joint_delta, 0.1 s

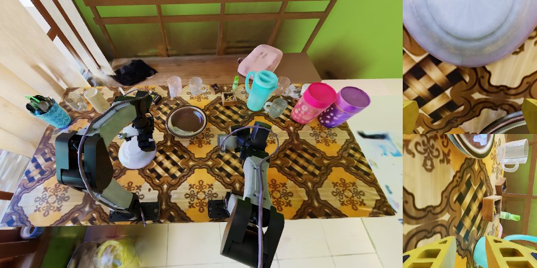R joints -21 61 28 -10 -33 -108, 301 -220 135, 77 28 -57, 58 6 81, 24. L joints -10 97 72 -64 0 -109, 296 149 103, -1 -1 -100, 98 17 -1, 90. Camera -63 -72 782, 48 -1 -87, -3 -100 0

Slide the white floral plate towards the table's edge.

R498502502500496497499 L517515431596523516501
